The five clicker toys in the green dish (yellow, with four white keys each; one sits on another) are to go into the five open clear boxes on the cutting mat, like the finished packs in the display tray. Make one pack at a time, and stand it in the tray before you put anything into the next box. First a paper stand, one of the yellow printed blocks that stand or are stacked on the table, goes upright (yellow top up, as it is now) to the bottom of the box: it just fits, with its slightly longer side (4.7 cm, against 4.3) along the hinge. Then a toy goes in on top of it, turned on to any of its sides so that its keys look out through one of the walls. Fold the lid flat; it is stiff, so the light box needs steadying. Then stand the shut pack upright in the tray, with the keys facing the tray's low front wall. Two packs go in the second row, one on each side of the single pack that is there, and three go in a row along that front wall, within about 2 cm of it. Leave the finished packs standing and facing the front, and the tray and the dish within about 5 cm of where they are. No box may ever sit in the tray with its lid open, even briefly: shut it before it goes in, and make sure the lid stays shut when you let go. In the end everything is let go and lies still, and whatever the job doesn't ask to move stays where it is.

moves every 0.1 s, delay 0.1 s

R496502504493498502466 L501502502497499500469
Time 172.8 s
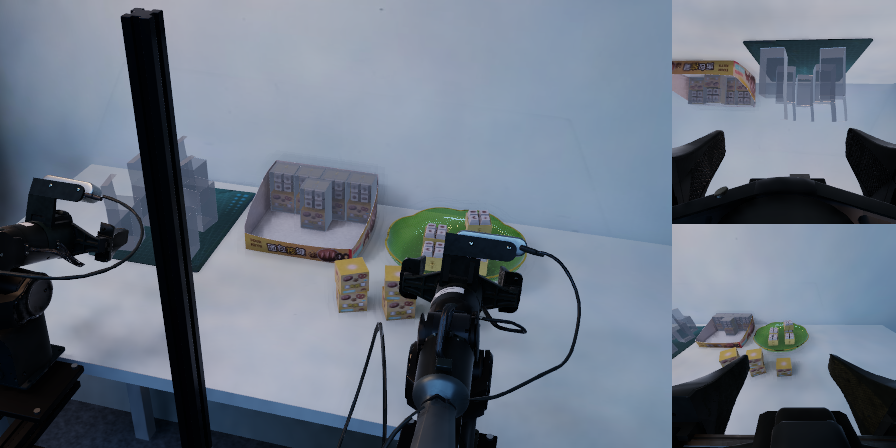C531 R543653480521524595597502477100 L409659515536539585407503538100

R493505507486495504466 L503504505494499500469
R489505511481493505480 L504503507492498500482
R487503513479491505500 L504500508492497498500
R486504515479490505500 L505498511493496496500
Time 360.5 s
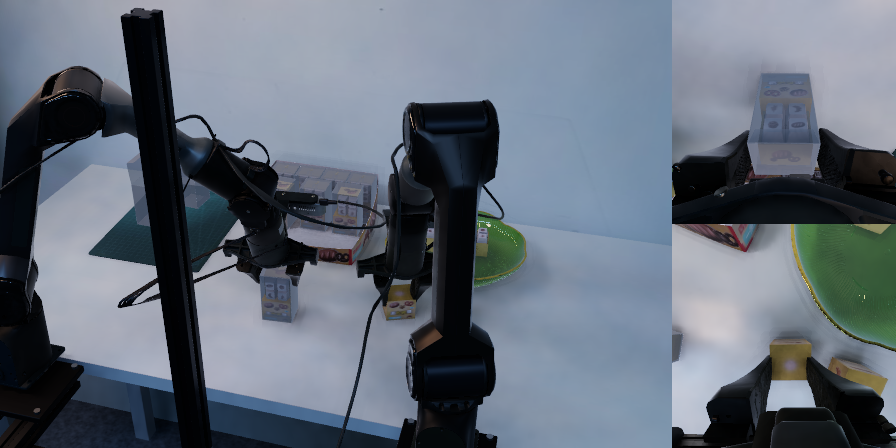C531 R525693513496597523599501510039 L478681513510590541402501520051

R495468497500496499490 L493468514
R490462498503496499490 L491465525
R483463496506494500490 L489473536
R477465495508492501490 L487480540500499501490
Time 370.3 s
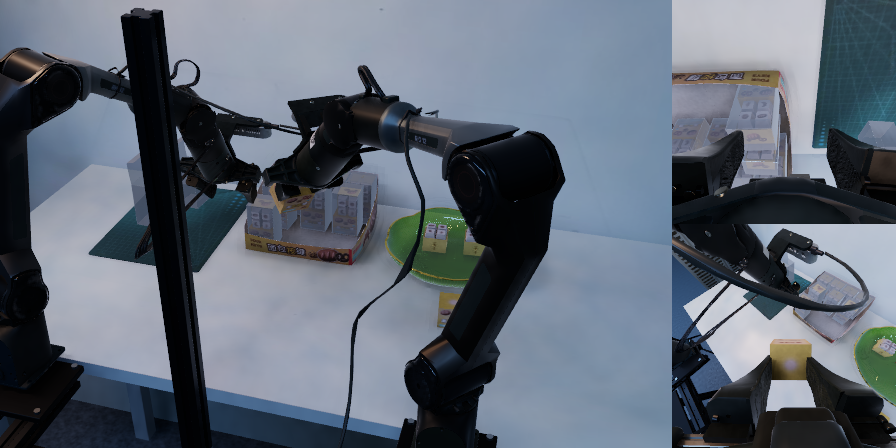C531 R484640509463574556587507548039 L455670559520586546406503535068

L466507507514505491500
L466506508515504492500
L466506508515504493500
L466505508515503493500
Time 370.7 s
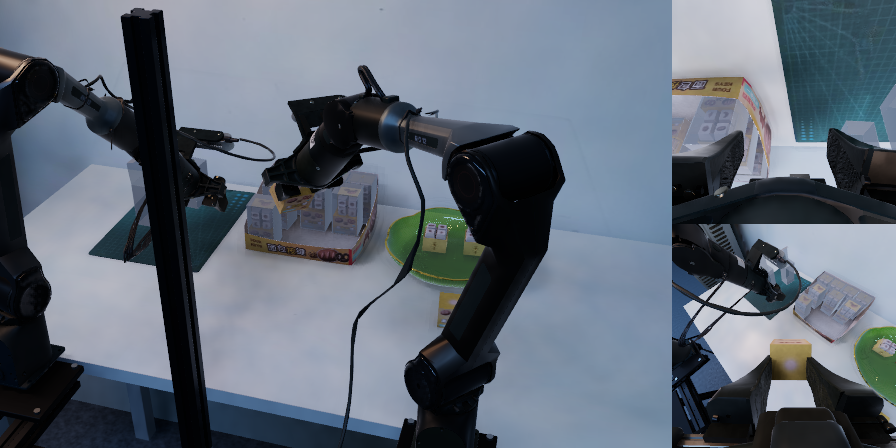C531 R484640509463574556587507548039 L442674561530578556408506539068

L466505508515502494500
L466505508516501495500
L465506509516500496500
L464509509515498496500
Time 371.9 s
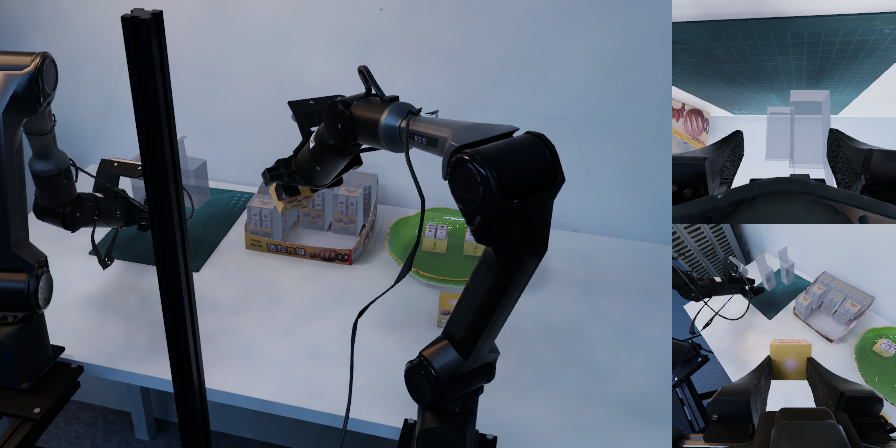C531 R484640509463574556587507548039 L413682568533549581407502537068

L492502499505500500500
L492502499504500500500
L493502499504500500500
L493502499504499499500
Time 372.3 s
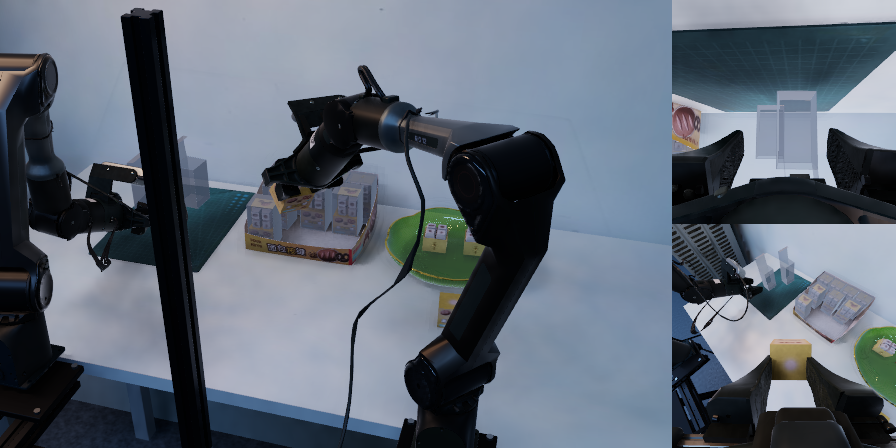C531 R484640509463574556587507548039 L410683569532545583406500535068

L493502499503499499500
L496501498
L498501498
L500500497
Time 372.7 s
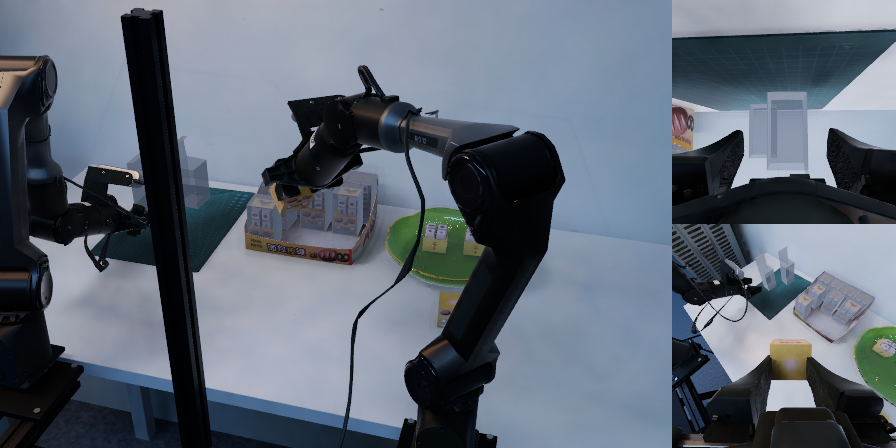C531 R484640509463574556587507548039 L408684570531543585406499534068

L500500497
L501500497
L501500497
L501500497
L501500497
L501500497
L501500498
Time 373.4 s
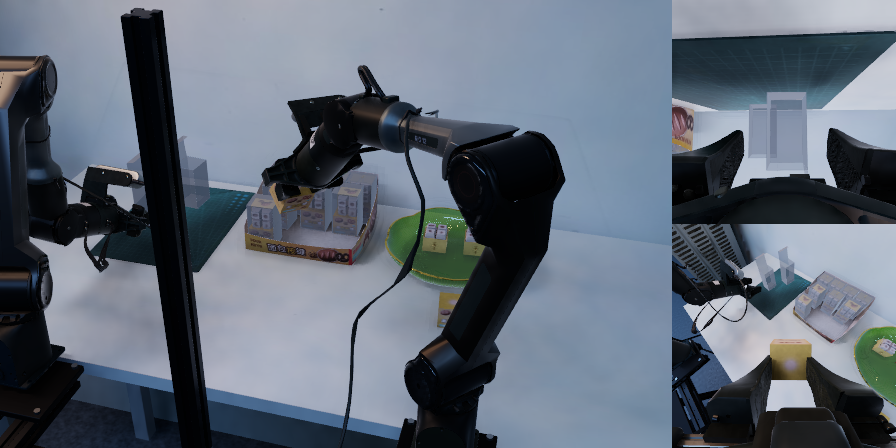C531 R484640509463574556587507548039 L408684569531543585406499534068

hold
hold
hold
L504505510
L508510522
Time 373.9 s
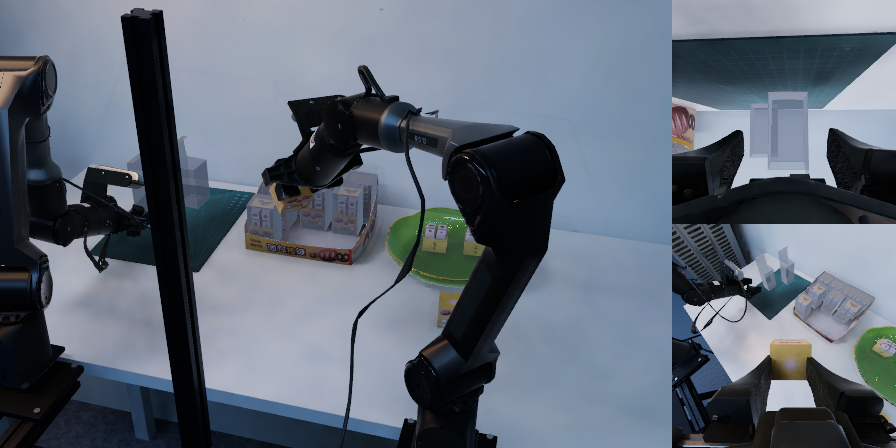C531 R484640509463574556587507548039 L408684569531543585406500534068

L511513531
L512514535
L509512528
L507509521
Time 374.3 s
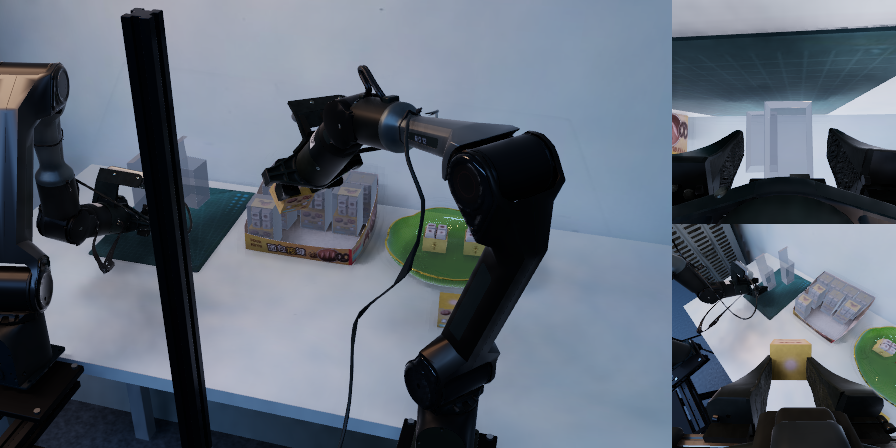C531 R484640509463574556587507548039 L411688578532542585407499535068

L505506514
L504504510
L503502507
L502501505
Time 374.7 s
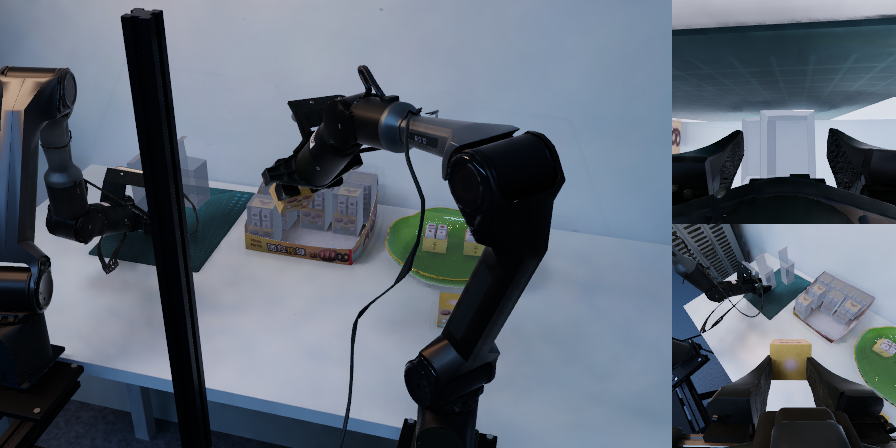C531 R484640509463574556587507548039 L412690582532542585406499535068

L501500503500499499493
L501500503500499499493
L501499503500499499486
L501498503500499499486
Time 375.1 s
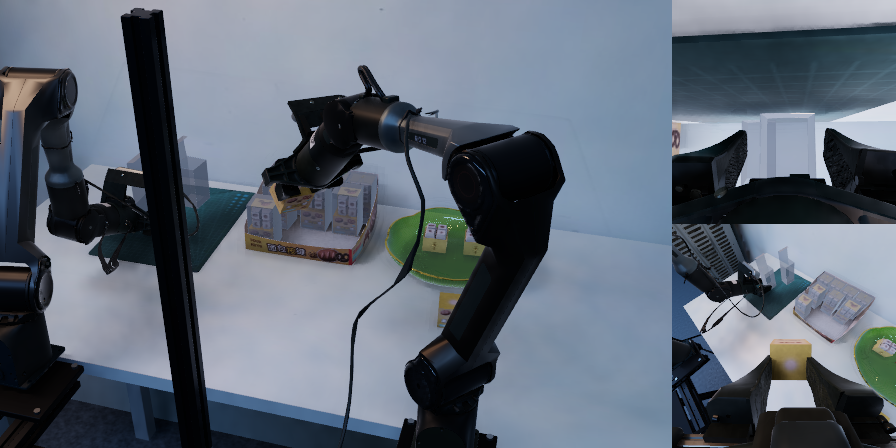C531 R484640509463574556587507548039 L412691582531543585406499535060

L501498503501499499486
L501498503500499499486
L502498503500499499486
L501498503500499499493
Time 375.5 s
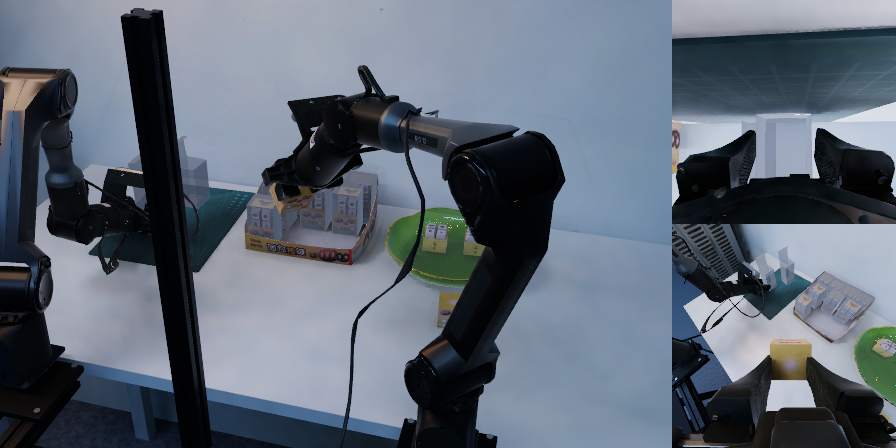C531 R484640509463574556587507548039 L412691582531543585406499535047

L501498503500499499493
L502485503500499499493
L502473502
L508466496501501501490
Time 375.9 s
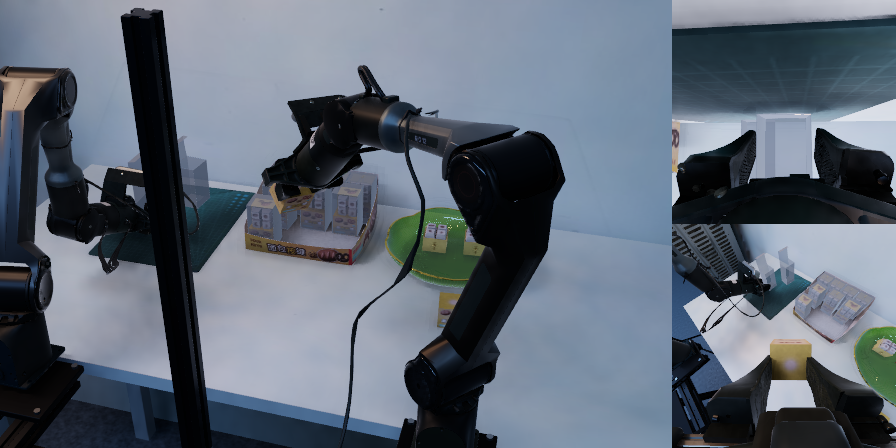C531 R484640509463574556587507548039 L412689582531543585406499535047

L515465489501503504490
L524473481501506507490
L528479477502507509490
L529484475503508510490
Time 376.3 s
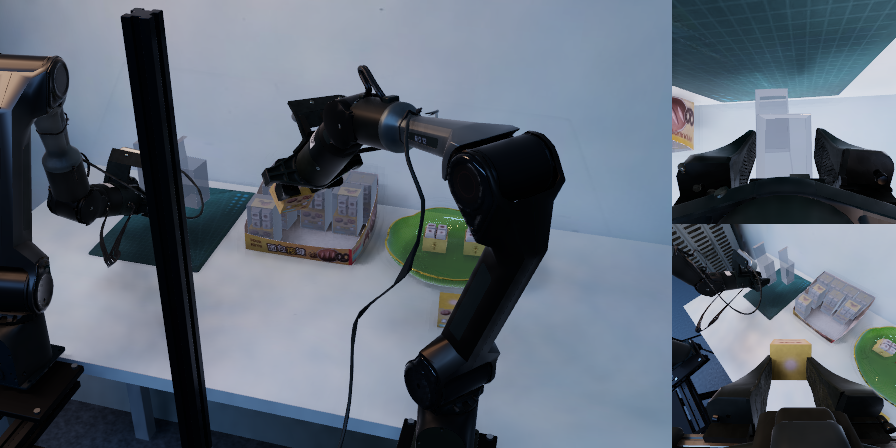C531 R484640509463574556587507548039 L417679579533543584408494539047

L528485474504508511490
L528484474504508510490
L528484474505508510490
L529484475505509509490
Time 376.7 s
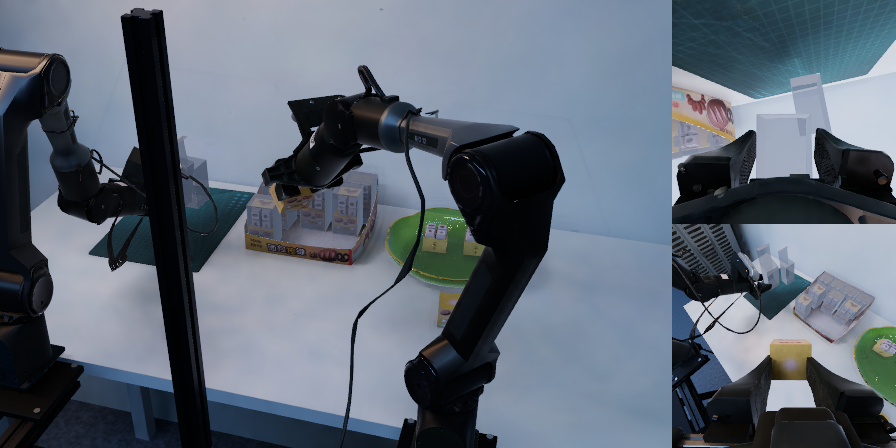C531 R484640509463574556587507548039 L426675570537543582414481548047

L528484474505509509490
L528484474505510509490
L529484474506510508490
L529484474506510508490
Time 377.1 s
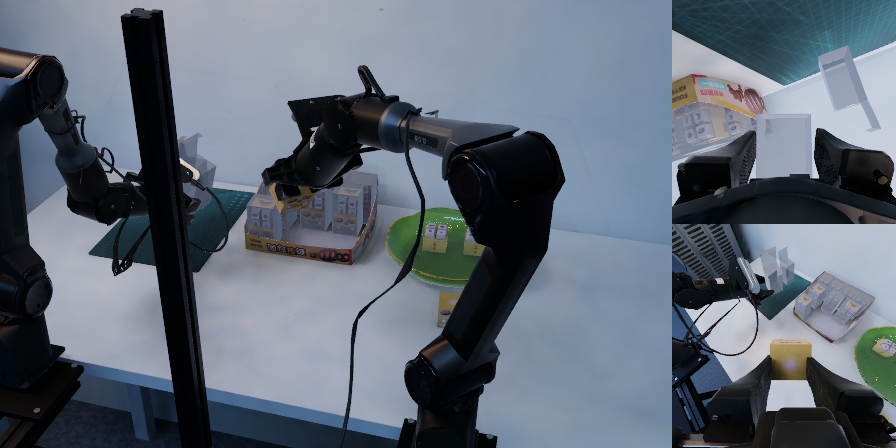C531 R484640509463574556587507548039 L436670561542542580423469557047

L529484474506510507490
L528484473506510506490
L528485473506511506490
L528485473506511506490
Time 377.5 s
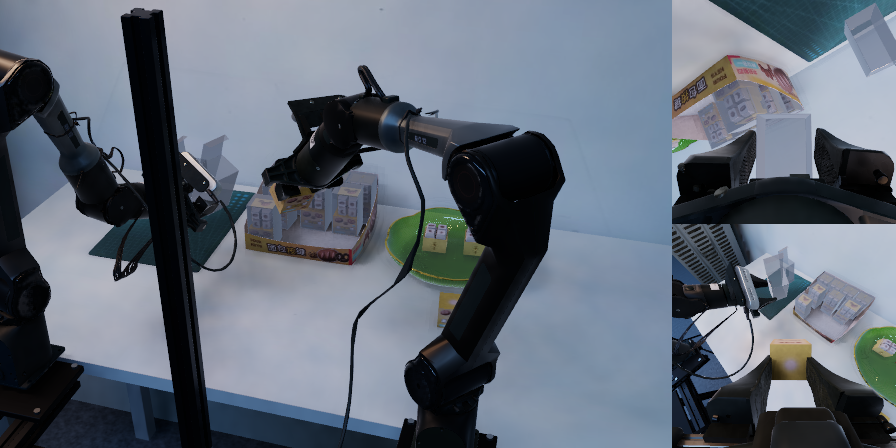C531 R484640509463574556587507548039 L445666552549540577434459563047

L529485473506511505490
L528485473506511505490
L528484473506511504490
L528484473505511504490
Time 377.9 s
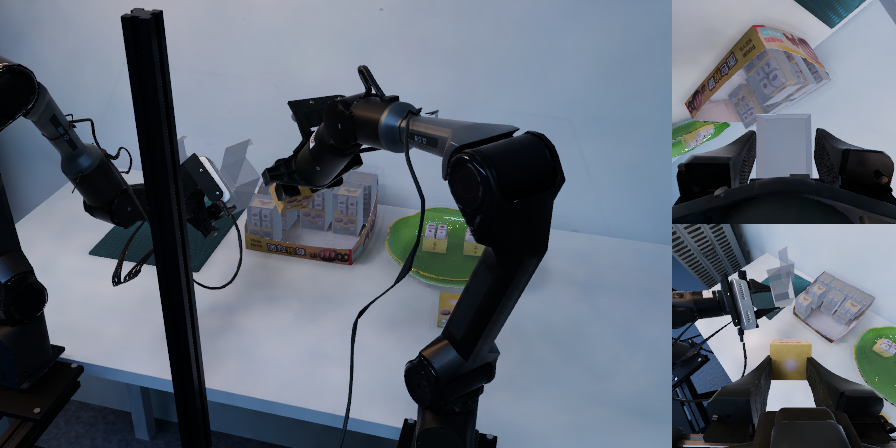C531 R484640509463574556587507548039 L455662543557538573447449568047

L529484473505510503490
L520487482504507501490
L519486485503506500490
L519485486503506500490
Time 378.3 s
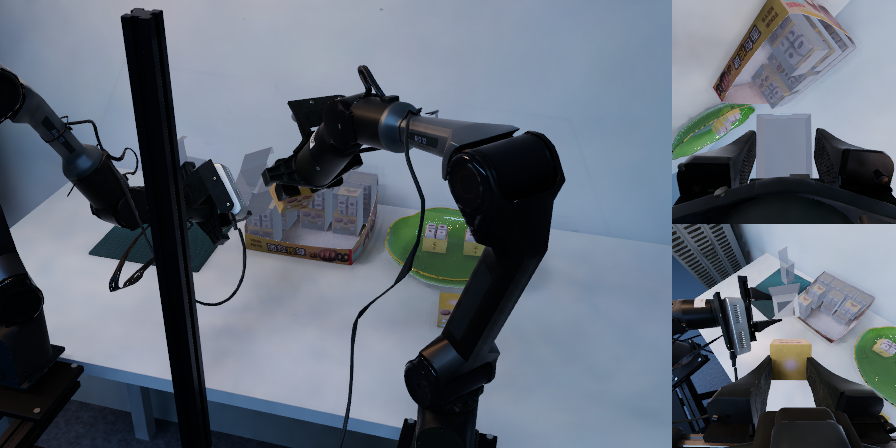C531 R484640509463574556587507548039 L462659536563537568458443570047

L520485485503506500490
L516487488502504499490
L513489490502503499490
L512489491501503498490
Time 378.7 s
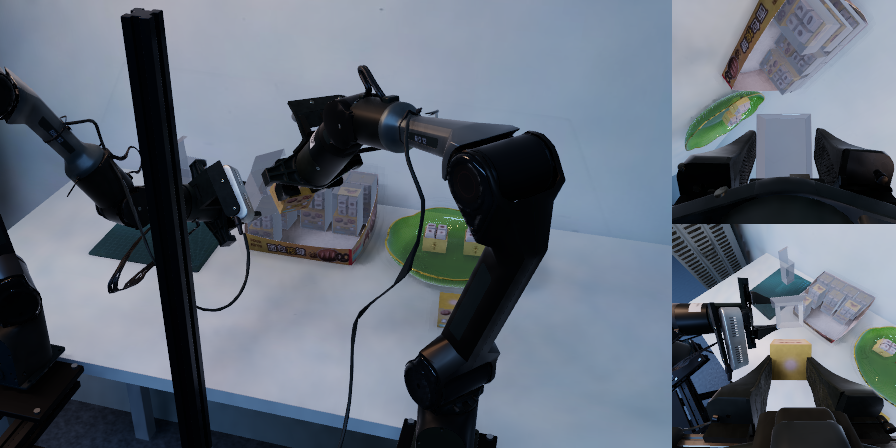C531 R484640509463574556587507548039 L467657531567536565463440571047

L511489492501503498490
L511489493501503498490
L510489493
L510489493501502499490
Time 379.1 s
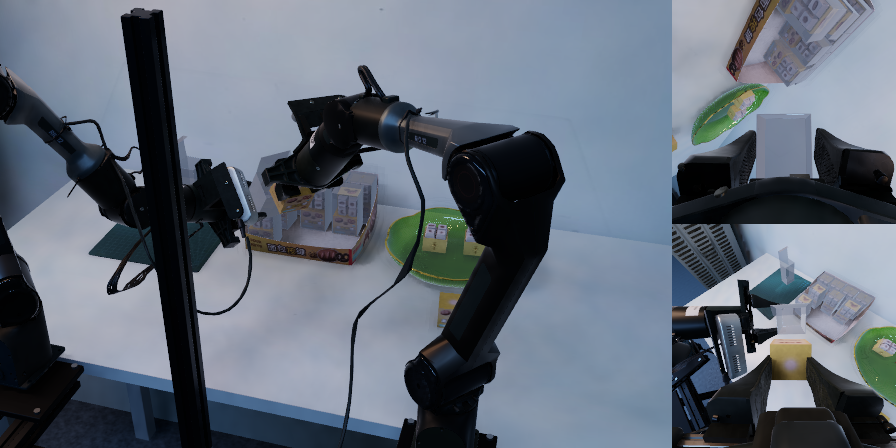C531 R484640509463574556587507548039 L469656529569535564466438571047

L510490493501502499490
L508491495
L506492496
L504493498
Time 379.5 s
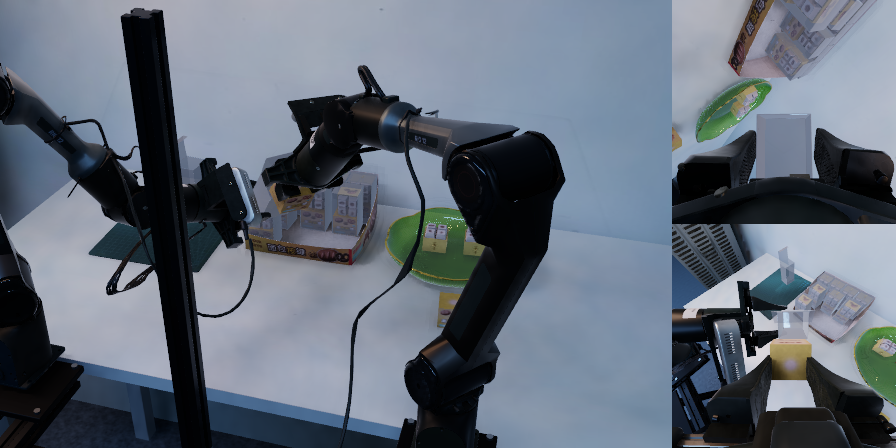C531 R484640509463574556587507548039 L471655528569535563468436570047

L504493498499501497490
L504493498499501497490
L504493498499500497490
L503493498
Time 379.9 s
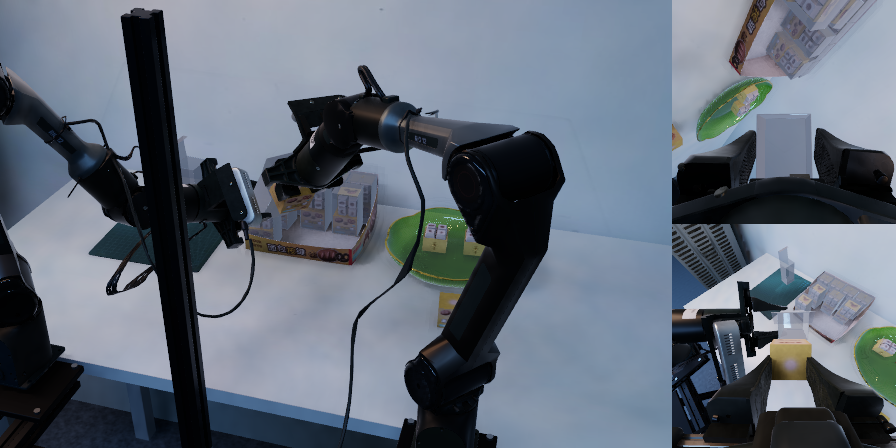C531 R484640509463574556587507548039 L471655527570535563468437570047

L503493499
L503493499
L503493499
L503493499
L503493499
L503493499
L503494499
L503496499
L501498499
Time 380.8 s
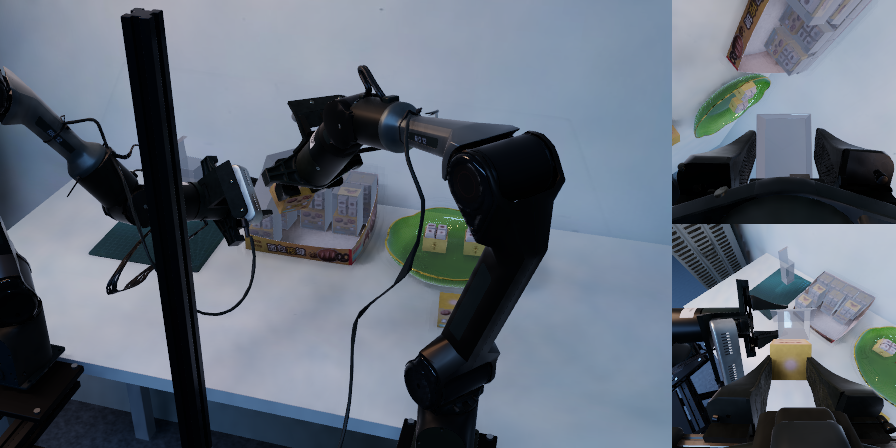C531 R484640509463574556587507548039 L472653527570533563467437570047

hold
hold
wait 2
R498498503502500500490
R497497505
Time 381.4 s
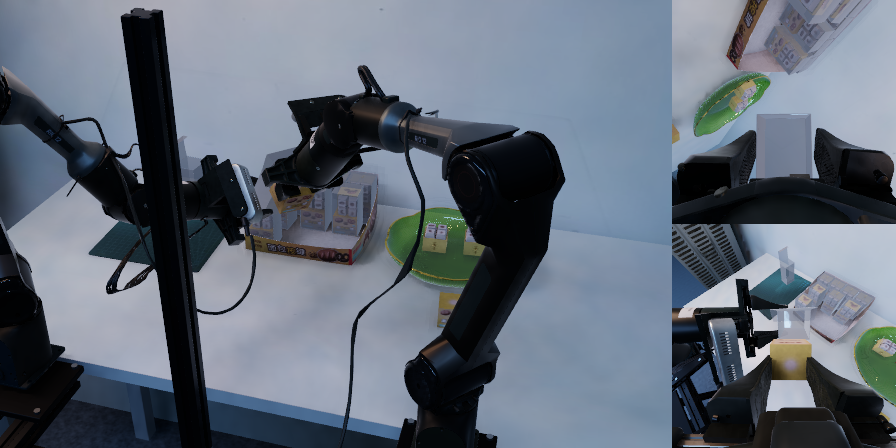C531 R484640509463574556587507549039 L472653527570533563467437570047

R497496506
R497495507502500500490
R496494508
R497494507
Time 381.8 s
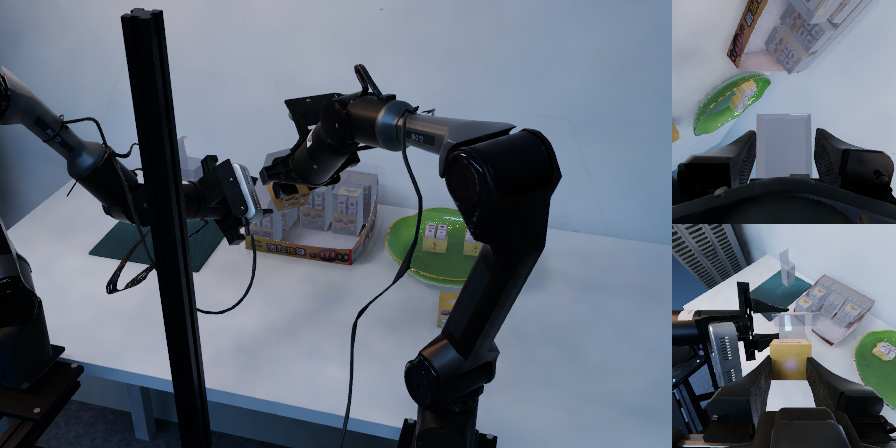C531 R483639510463574556587506549039 L472653527570533563467438571047

R497494507502500501490
R497494507503500500490
R497494507
R497494508
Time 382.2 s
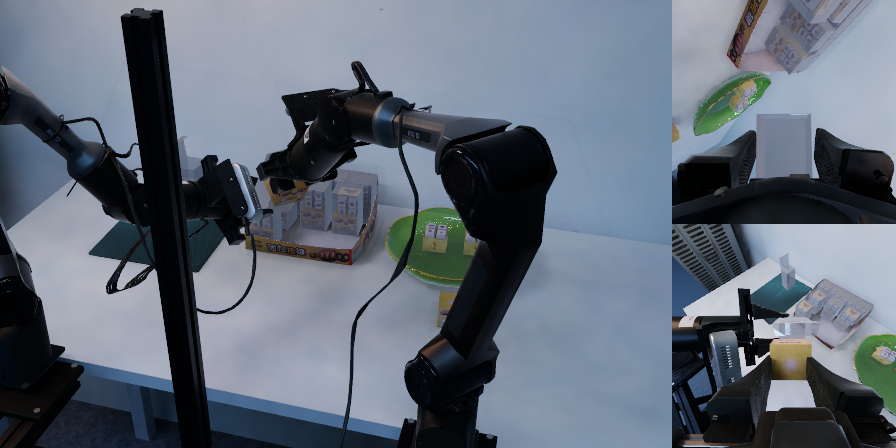C531 R482638512462573558587505550039 L472653527570533563467438571047

R496494509
R497495507502501501490
R498497508
R499499508
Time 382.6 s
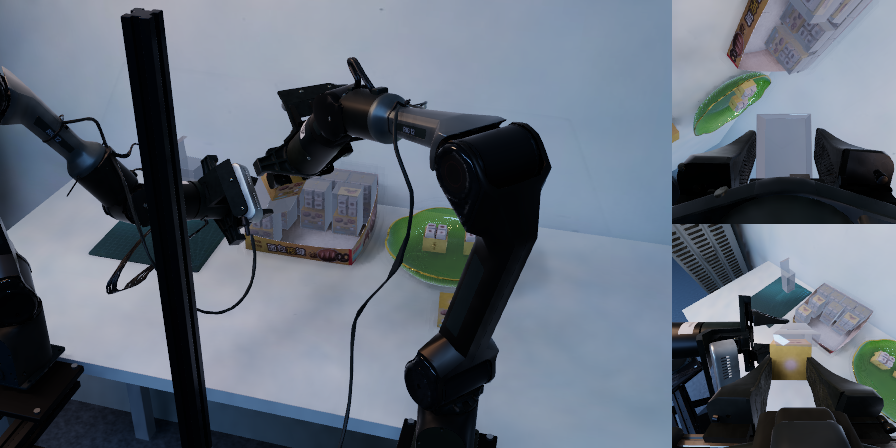C531 R481637514462572559586504550039 L472653527570533563467438571047

R499499508
R500498509
R501498510
R501498509
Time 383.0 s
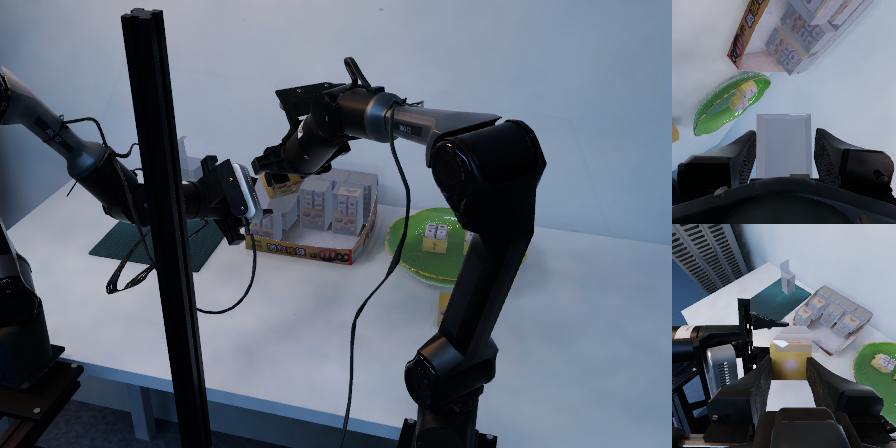C531 R480638516462571559586504551039 L472653527570534563466438571047

R502499509
R503499510
R504500510
R503502510
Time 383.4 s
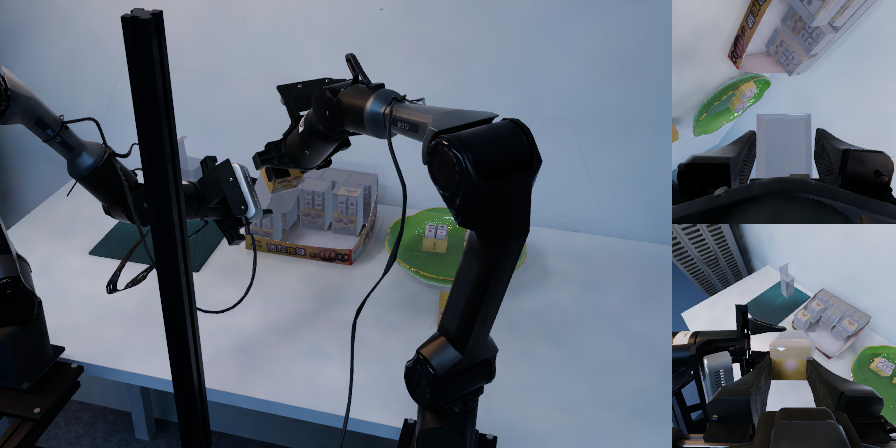C531 R480637518462571559586504551039 L472653527570534563466439571047

R502502510
R500501508
R498501507
R498501506
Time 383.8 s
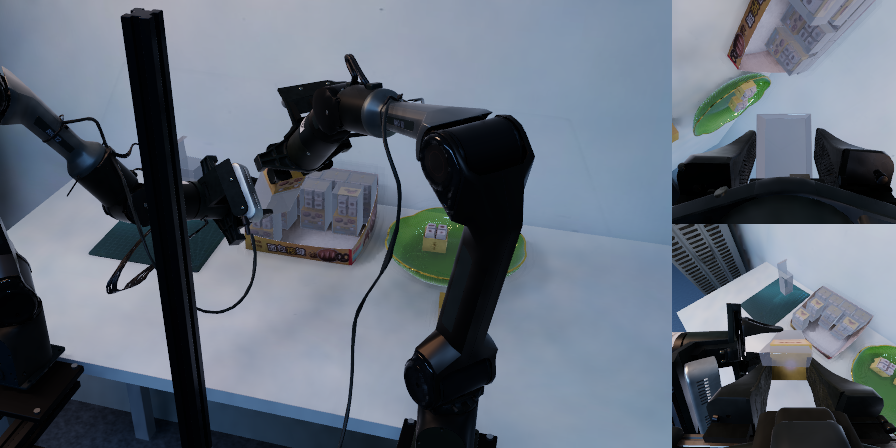C531 R480639520462572558586504551039 L472653527570534563466438571047

R498502506
R497503506
R498503506
R498504506
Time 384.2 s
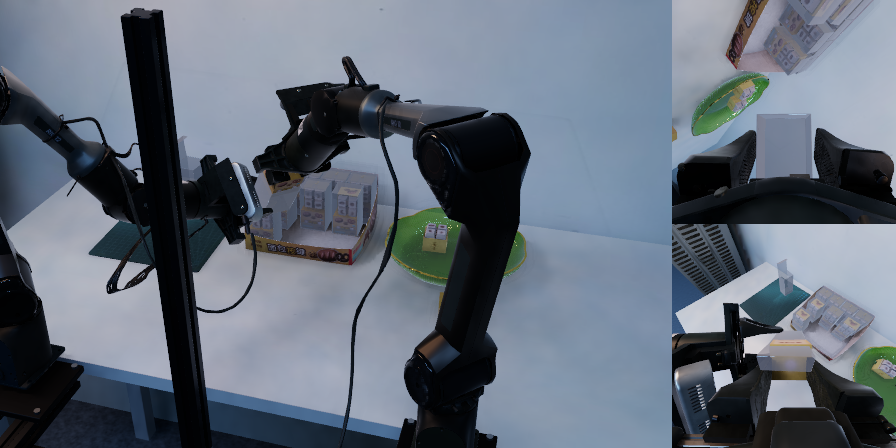C531 R480640522462572559586504551039 L472653528570533563465438571047

R500500500500500500490 L501501498
R500500500 L502501498
L502500498
L502500498
R501501500500500500514 L502501498
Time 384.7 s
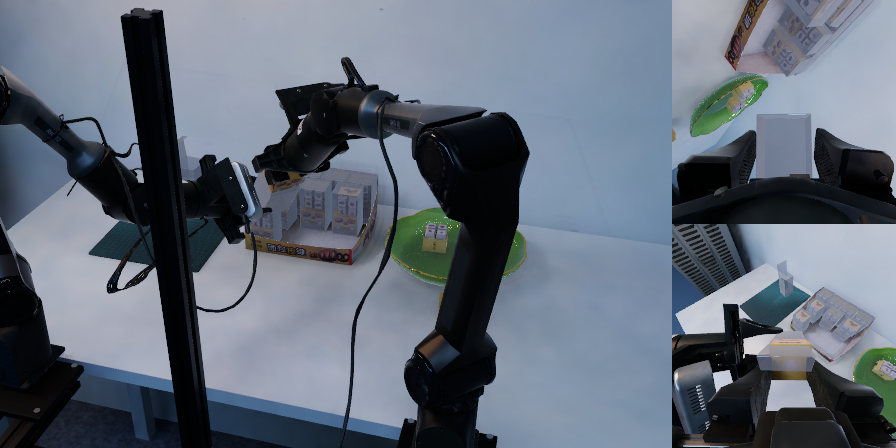C531 R479640522462571559586504551039 L471653528570533564465438571047

R501500500500500500512 L502501498
R500500500500500500507 L502500498
hold
L499501502
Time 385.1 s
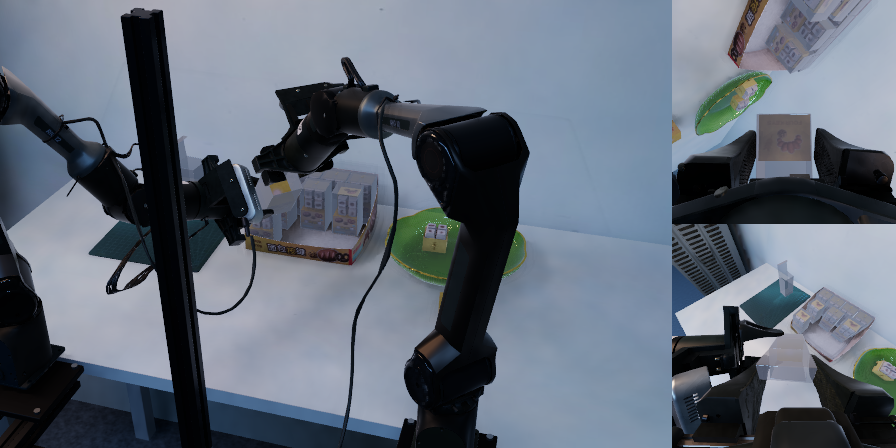C531 R479640522462571559586504551050 L472653527571533562467437571047

L499501502
R506502489 L499501502
R512502478 L499501502
R518504470499501500500 L499501502
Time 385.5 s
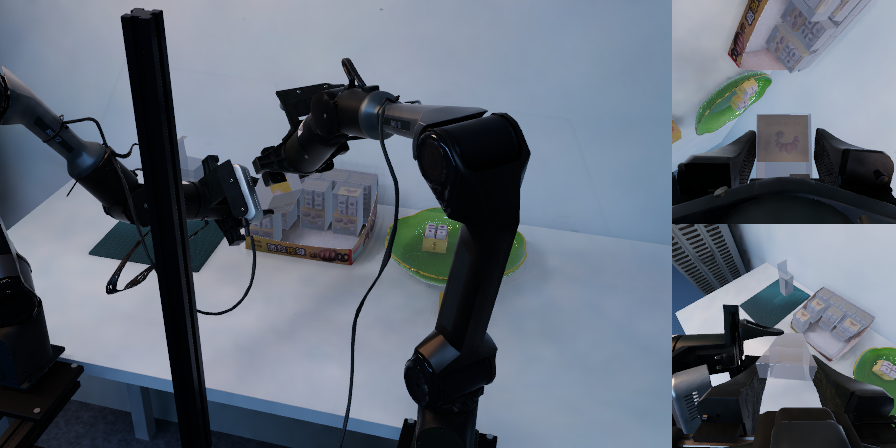C531 R480641520462572559586504551050 L472653527571533562467437571047

R522504468499502500500 L498500502
R527510483496506498511 L498500502
R531516498493510496511 L499501502
R533520511491512495506 L499500502
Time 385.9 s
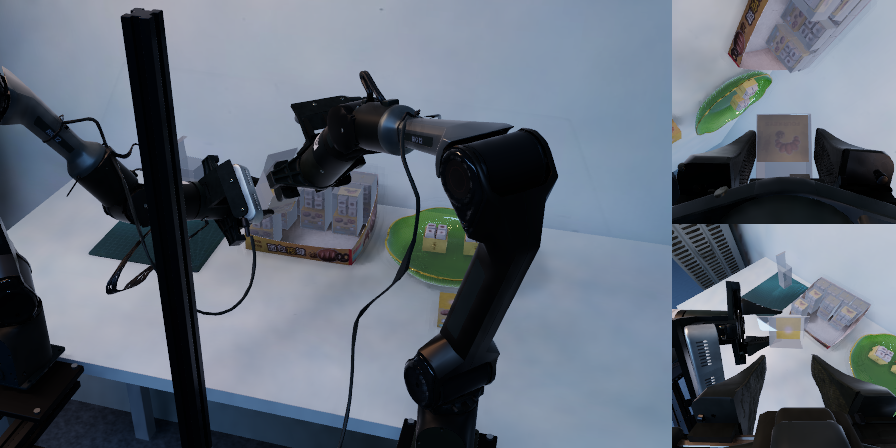C531 R486642513464573559587504549058 L472653527571533562467437571047

R534523516490513495500 L499500502
R532523520490513495500 L499501502
R531520521490513496500 L499501502
R532519522490513496500 L499501502
